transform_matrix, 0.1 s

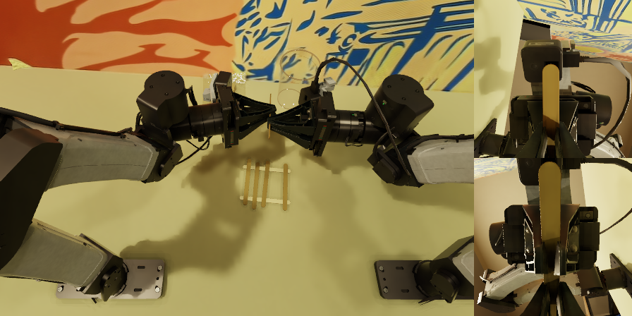R 248 0 184, 9 100 -3, -21 -1 -98, 8. L 276 12 178, 21 -98 -5, 20 0 98, 9. Camera -13 70 587, 43 0 -90, 0 -100 1
right matrix: 0.974 -0.208 0.086 0.248 -0.091 -0.013 0.996 0.000 -0.206 -0.978 -0.031 0.184; gripper: 0.008
left matrix: 0.955 0.204 0.215 0.276 0.220 -0.005 -0.975 0.012 -0.198 0.979 -0.050 0.178; gripper: 0.009

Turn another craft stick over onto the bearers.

right matrix: 0.976 -0.198 0.086 0.249 -0.089 -0.004 0.996 0.000 -0.197 -0.980 -0.022 0.185; gripper: 0.022
left matrix: 0.955 0.205 0.215 0.276 0.221 -0.006 -0.975 0.012 -0.199 0.979 -0.051 0.178; gripper: 0.004
